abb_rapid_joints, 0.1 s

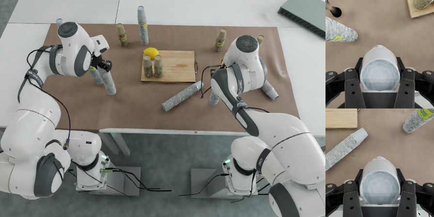R joints 6 -53 17 -150 9 113 17, 317 -259 261, 26 -1 -97, 0 -100 1, 52. L joints -7 -47 -9 -148 -9 116 7, 365 315 262, 25 -6 -97, -26 -97 -1, 52. Camera -272 -6 1130, 44 2 -90, 3 -100 -1
T_ROB_R: MoveAbsJ [6.2,-53.1,17.2,-150.0,8.8,112.6,17.4], vmax, fine, tool0;
T_ROB_R: g_MoveTo 51.9;
T_ROB_L: MoveAbsJ [-6.7,-47.2,-9.0,-147.8,-8.7,116.4,7.3], vmax, fine, tool0;
T_ROB_L: g_MoveTo 52.2;

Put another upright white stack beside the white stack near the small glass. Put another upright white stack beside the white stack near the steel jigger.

T_ROB_R: MoveAbsJ [6.1,-52.8,17.0,-149.8,8.7,113.0,17.1], vmax, fine, tool0;
T_ROB_R: g_MoveTo 50.9;
T_ROB_L: MoveAbsJ [-6.7,-47.6,-8.7,-148.2,-8.6,116.5,7.4], vmax, fine, tool0;
T_ROB_L: g_MoveTo 52.0;
